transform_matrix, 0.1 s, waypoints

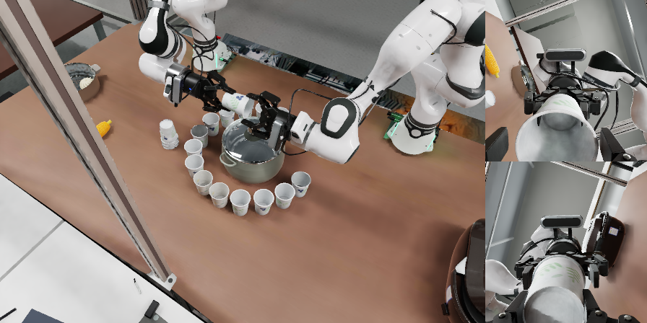R 493 -37 372, -1 100 -1, 34 0 -94, 55. L 495 17 369, 1 -100 0, -34 0 94, 88. Camera 1142 422 1090, -51 -33 -80, -53 85 -1
right matrix: 0.941 0.339 -0.008 0.493 0.010 -0.005 1.000 -0.037 0.339 -0.941 -0.008 0.372; gripper: 0.055
left matrix: 0.942 -0.336 0.013 0.495 0.013 -0.001 -1.000 0.017 0.336 0.942 0.004 0.369; gripper: 0.088

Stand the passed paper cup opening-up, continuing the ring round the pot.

right matrix: 0.941 0.339 -0.008 0.494 0.009 -0.001 1.000 -0.038 0.339 -0.941 -0.004 0.371; gripper: 0.016
left matrix: 0.941 -0.339 0.016 0.491 0.012 -0.014 -1.000 0.020 0.339 0.941 -0.009 0.371; gripper: 0.032
